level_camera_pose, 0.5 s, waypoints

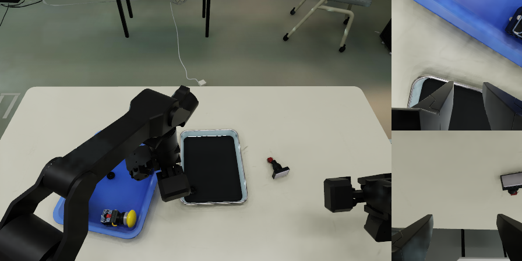R 344 520 233, -5 78 62, -100 0 -8, 55. L -65 567 278, -1 100 0, -30 0 95, 25. Camera 649, 0 81 58, 100 0 0
R586630308495578562400500492055 L484642319499600500470500595025

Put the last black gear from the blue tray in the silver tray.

R586630308494578562400500491056 L451642325499600500473500596031
